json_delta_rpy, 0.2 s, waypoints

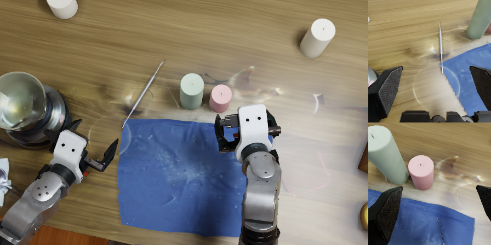R 366 -74 106, 76 29 -58, 36 -93 0, 82. L 276 195 89, 86 -24 -45, -27 -96 0, 81. Camera 117 -16 973, 24 5 -97, 21 -98 0

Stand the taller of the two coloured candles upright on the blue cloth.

{"right": {"position": {"x": -8.8, "y": 30.5, "z": 7.8}, "rotation": {"roll": 1.0, "pitch": -0.6, "yaw": 5.7}}, "left": {"position": {"x": 0.0, "y": 0.2, "z": -0.1}, "rotation": {"roll": 0.0, "pitch": 0.0, "yaw": 0.1}, "grip": 1.00}}
